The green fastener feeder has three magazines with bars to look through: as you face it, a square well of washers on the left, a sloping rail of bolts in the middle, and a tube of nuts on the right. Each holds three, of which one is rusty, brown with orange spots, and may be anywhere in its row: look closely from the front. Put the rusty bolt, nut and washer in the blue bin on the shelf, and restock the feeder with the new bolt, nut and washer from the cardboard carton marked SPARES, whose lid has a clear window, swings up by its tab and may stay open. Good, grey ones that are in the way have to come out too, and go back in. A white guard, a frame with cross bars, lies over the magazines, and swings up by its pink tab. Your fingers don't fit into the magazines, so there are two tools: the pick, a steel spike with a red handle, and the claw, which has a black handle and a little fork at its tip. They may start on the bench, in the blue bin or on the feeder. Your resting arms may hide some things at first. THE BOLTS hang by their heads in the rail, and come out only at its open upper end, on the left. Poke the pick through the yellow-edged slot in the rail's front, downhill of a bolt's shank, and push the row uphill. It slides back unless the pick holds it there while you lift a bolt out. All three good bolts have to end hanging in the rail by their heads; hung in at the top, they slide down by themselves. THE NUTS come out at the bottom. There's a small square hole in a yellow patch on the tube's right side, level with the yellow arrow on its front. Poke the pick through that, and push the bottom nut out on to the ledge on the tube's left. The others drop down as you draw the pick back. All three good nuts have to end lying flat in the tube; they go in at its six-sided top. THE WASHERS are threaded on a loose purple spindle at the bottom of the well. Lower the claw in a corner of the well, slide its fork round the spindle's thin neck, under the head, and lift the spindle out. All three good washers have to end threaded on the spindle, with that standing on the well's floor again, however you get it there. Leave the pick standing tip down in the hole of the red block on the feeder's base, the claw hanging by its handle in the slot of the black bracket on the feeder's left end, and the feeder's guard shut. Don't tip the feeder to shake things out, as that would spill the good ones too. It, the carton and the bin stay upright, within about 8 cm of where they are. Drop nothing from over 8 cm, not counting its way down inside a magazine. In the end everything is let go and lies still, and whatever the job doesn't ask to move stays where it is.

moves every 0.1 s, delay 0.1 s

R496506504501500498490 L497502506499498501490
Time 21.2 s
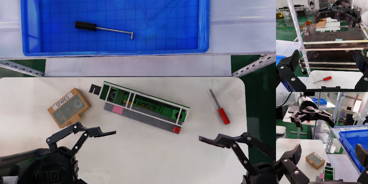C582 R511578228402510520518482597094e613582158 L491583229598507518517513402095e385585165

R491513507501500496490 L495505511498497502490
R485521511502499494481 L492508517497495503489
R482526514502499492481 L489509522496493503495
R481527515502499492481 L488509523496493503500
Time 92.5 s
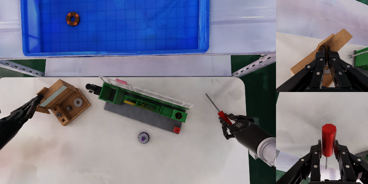C582 R569706244481592535420506441021e607576173 L388675267527563573593464497000e380582153

R495493493502489499490 L504490486500501501500
R493492493502488498490 L506486480499502502500
R494491493502489499490 L514488474498507503540
R495492492502487499490 L521492472497511505540
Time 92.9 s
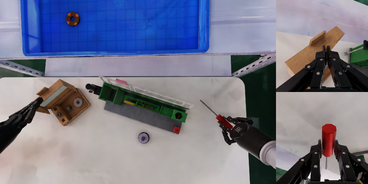C582 R567704241477591534432510427021e609575171 L391671262528563572593465495004e376577147

R496493492501489499490 L525505477497512506540
R495494493501491499490 L525518482496511507534
R495494496501493499490 L520519487497508505522
R496494496501493500490 L516521497499507505512
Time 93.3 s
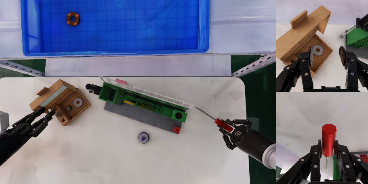C582 R565701238474591532446513417021e611573169 L401675252533569564594473481058e374574145

R495494496502492500490 L512530500499506507500
R497495495501493500490 L515533500498506507500
R496496494501493499490 L513532505499506507500
R495496496501494500490 L511533509500506508500
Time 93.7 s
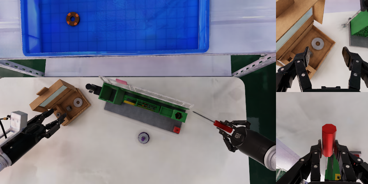C582 R564699237472591531455516412021e612572169 L404686251531574560595482474061e376577148

R495496496501493500490 L509533510500505508500
R498497498500497500490 L508519507500503504500
R498498497500497500490 L505515508500503504500
R498497499501496500490 L501517508500503506500
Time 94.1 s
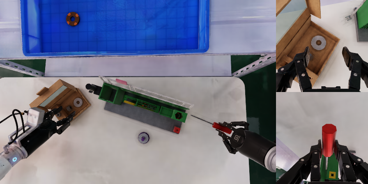C582 R562698236470591529462517409021e612572168 L406697253527577558594490469061e380584153

R498497499501497500490 L503517508500503505500
R498498498 L504513508501502504500
R498498498500498500490 L502511507501502503500
L503510504500502502500
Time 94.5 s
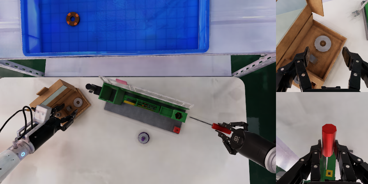C582 R561697235469591529466518408021e612572168 L406703255524578558594498465061e383587156

R499498501501499500490 L502508505500501502500
R497498500501498501490 L502507505
R498498500 L502506505500501502500
R499499499500499500490 L502506504500501502500
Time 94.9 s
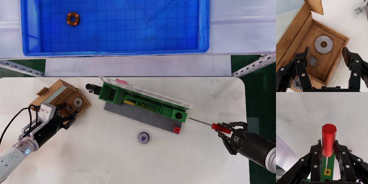C582 R561697235468590529469519407021e613572168 L406707257522579557593501464061e385589158

R498499498 L502505504
R499499499 L501503502
L501501501
L502500501
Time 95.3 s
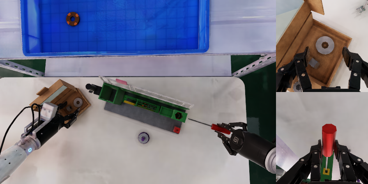C582 R561697235468590529470519406021e613572168 L406708258521579557593502463061e386590159

L502500501
L502500501
hold
hold
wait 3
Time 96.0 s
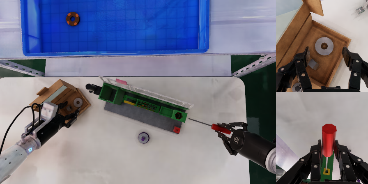C582 R561697235468590529470519407022e613572168 L407708258522579557593502463061e387591160

hold
R497500500 L500506503499500501493
R495500500 L501511506499499501493
R492501501 L504515510500499500495
R488501502 L504519511
R487500503 L504516507
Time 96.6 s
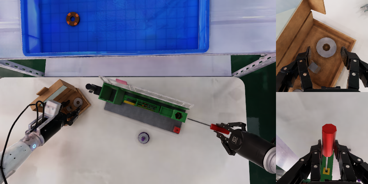C582 R559697235468590528469519407022e612572169 L406713260520580557593503463055e390594163

R488500503 L505511504
R491500503 L503504502
R493500502 L501501502
R496500502 L501499501501499500460
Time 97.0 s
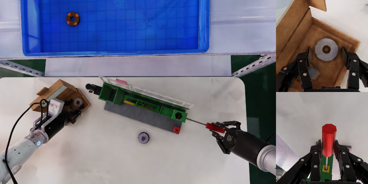C582 R555697236468590528469519407022e611572171 L407717261520580557593502463055e395597166

R498500501 L501499501501499500460
L500500499500500500460
L497500499500500500460
L497500499500500501460
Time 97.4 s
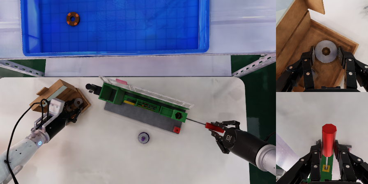C582 R555697236468590528470519407022e611572171 L408716262520579558593502464043e395598165

L499501499500500500460
hold
hold
L499496499
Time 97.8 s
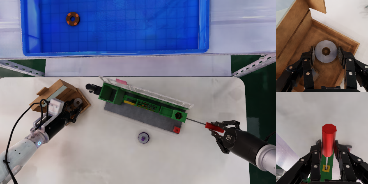C582 R555697236468590529470519407022e611572171 L408716262520579558593502464043e395597165

L499491499
L504482498500503501490
L508476496500506501490
L518477492500511501490
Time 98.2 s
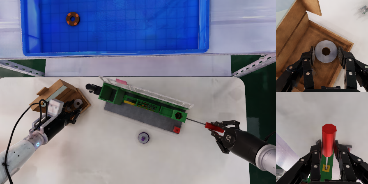C582 R555697236468590529470519407022e611572171 L410712260522580556593501462043e391594164

L524481488500514501490
L520489490499511500490
L520492490499511500490
L526493487500513501490
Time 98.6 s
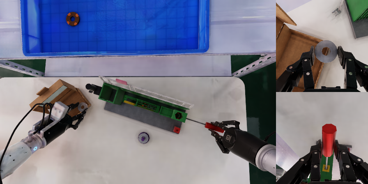C582 R555697236468590529470519407022e611572171 L418706256530580551585501447043e387589163

L526494487500512500490
L526495486500512500490
L528495485500513500490
L526495486500513500490
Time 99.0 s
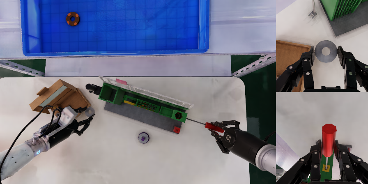C582 R555697236468590529470519407022e611572171 L429705249538581545575502433043e387588163

L526496486499513500490
L530496485500514500490
L528496487500512499490
L528496486500512499490
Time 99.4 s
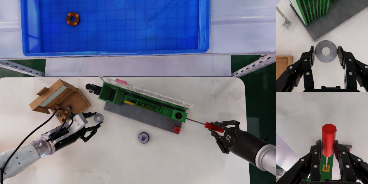C582 R555697236468590529470519407022e611572171 L439704242546581536561501421043e387588165

L530495484501514500490
L529495486501513500490
L529496485500513499490
L531496484500514499490
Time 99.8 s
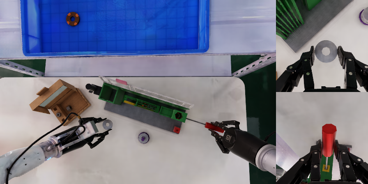C582 R555697236468590529470519407022e611572171 L450703235552581528546501411043e388588167

L527496486500512499490
L528495486501513499490
L529495485501514499490
L529496485501513499490
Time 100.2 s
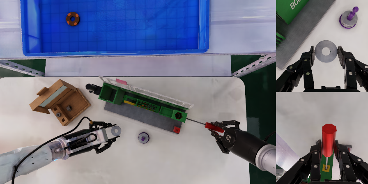C582 R555697236468590529470519407022e611572171 L460701228557580518529501404043e391589170

L524496488501510499490
L520497489501509500490
L516497491501508500490
L514496494501506499490
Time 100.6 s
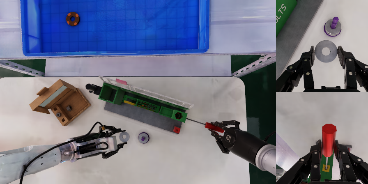C582 R555697236468590529470519407022e611572171 L469700222559580510514502401043e394590173

L511497495500505499490
L509498496500504500490
L507498497500503500490
L507498497501503499490
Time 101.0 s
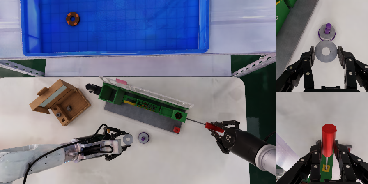C582 R555697236468590529470519407022e611572171 L472700220560580507509502400043e395590175

L508498496501504499490
L508499496500503500490
L505499498
L503499500
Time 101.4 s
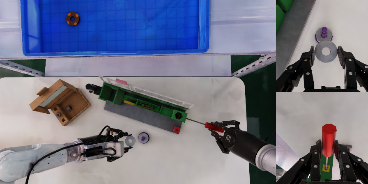C582 R555697236468590529470519407022e610572171 L474700219560580504504502400043e396590175

hold
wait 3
R498500500 L504499500
R497500501 L508499501
R491500503 L515500502
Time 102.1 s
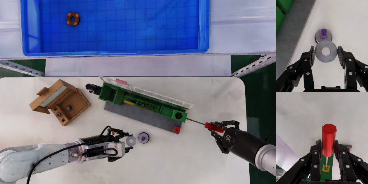C582 R554697236468590528470519407022e610572172 L475700219560580504504502400043e397591176

R487500505 L520500504
R481499506 L523499504501501499490
R479499507 L523499504
R478499507 L517500503
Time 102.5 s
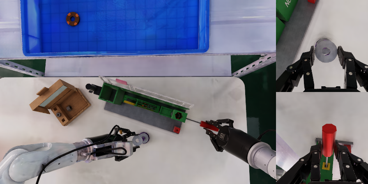C582 R548697238468590528469518407022e607573175 L483700220560579505504502400043e399592178

R480499507 L513499502
R485499505 L506499502
R490499504 L503499501
R496499502 L500501500
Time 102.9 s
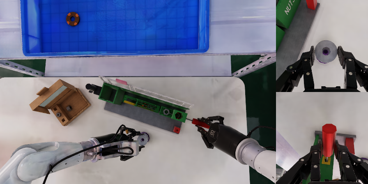C582 R542697240468590528470519407022e604574178 L486700220561579504504503400043e401592179

R499499501 L500502500
R514499497 L500506500
R528499494 L500510500
R537500490 L500514500
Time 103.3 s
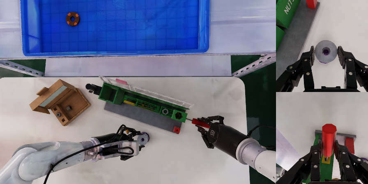C582 R544697240468590529471520406021e605573177 L486701220561579505503503400043e402593179

R536500490 L501516500
R521500494 L501519499
R508500498 L501520499
L501516499
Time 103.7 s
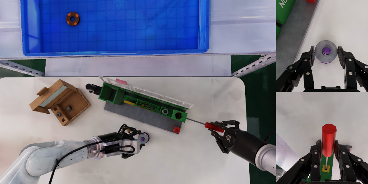C582 R554697236468590529470519406021e610572171 L486708220561579505503503400043e405596179

L501511499
L501505500
hold
L501500501500500499514
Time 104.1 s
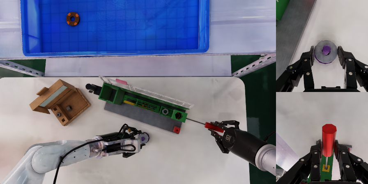C582 R554697236468590529470519406021e610572171 L486712220561579504504503400043e407599179

L500500500500500499514
L500500499499500500512
hold
hold
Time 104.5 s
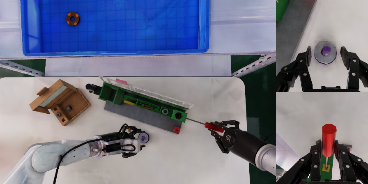C582 R554697236468590529470519407021e610572171 L487712220561579504503503400055e408599179

hold
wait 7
L499493500
L498487500
L496480501
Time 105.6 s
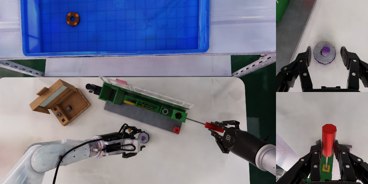C582 R554697236468590529470519407022e610572171 L487710220561579504503502400055e407598179

L495480501
L495481501501501501500
L495485501
L497490501
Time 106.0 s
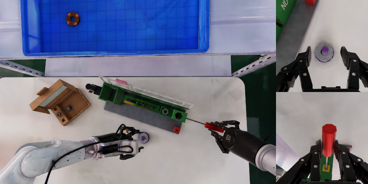C582 R554697236468590529470519407022e610572171 L485703220561579504503502400055e403594180

L498493501500502504481
L499493500500504506481
L502489502502506505486
L502489502501505505500
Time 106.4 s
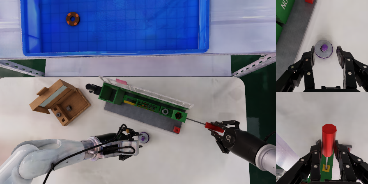C582 R554697236468590529470519407022e610572171 L484700220556583502500502400039e402590182

L501493501501503503500
L503494502501506507500
L502496500500509513500
L507493503501510511500
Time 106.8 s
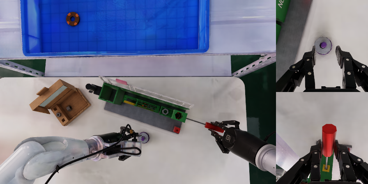C582 R554697236468590529470519407022e610572171 L482699219547588498494501400037e405587187

L508493505502508507500
L503497501501504504500
L503498500
hold
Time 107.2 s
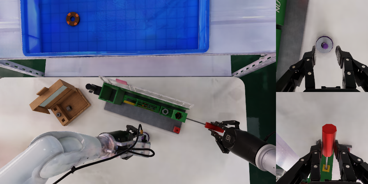C582 R554697236468590529470519407022e610572171 L484697220538592496486502401037e412584194

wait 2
L502505500
L503510500
L504516500
L504519499
